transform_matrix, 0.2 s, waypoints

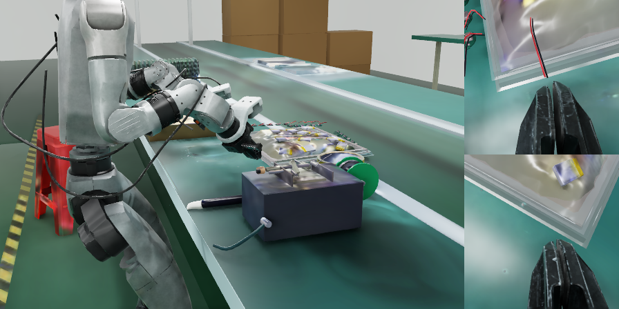R 293 -114 30, 65 35 -67, 52 -85 6, 0. L 293 96 29, 71 -15 -68, -27 -96 -8, 0. Camera -52 -1109 337, 27 92 -28, 96 -28 -2
right matrix: 0.555 0.520 0.649 0.293 0.388 -0.852 0.350 -0.114 0.736 0.058 -0.675 0.030; gripper: 0.000
left matrix: 0.645 -0.271 0.715 0.293 -0.241 -0.960 -0.146 0.096 0.725 -0.078 -0.684 0.029; gripper: 0.000

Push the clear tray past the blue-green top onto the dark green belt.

right matrix: 0.555 0.521 0.649 0.294 0.388 -0.852 0.352 -0.113 0.736 0.057 -0.675 0.021
left matrix: 0.644 -0.269 0.716 0.294 -0.240 -0.960 -0.145 0.096 0.726 -0.078 -0.683 0.019
